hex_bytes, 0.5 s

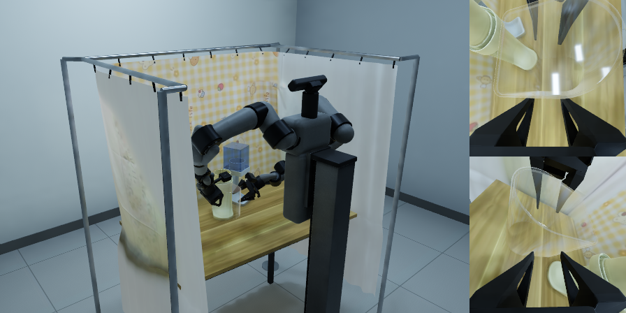R 12 815 1703, -84 46 -29, -52 -49 70, 46. L -82 802 1631, 28 83 49, 58 25 -77, 46. Camera 981, 0 34 94, 100 0 0

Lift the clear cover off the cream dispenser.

5BB63E98B8158197F17CA64C903A9C7FB7E17E77E0
